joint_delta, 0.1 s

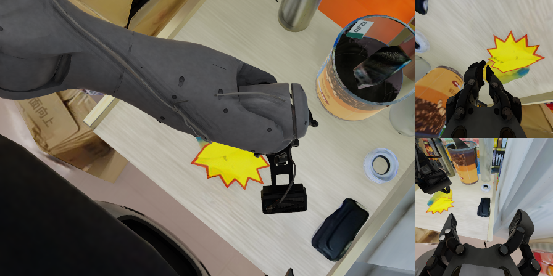R joints -138 -67 85 -113 -76 7 -21, 252 -244 143, 96 14 -26, 15 -99 2, 121. L joints 25 -85 2 -65 83 -57 -31, 380 -42 64, 5 -14 -99, -68 72 -13, 0. Camera 210 -40 1023, 12 10 -99, 63 -78 0

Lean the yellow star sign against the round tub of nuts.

L475465542549514498544500
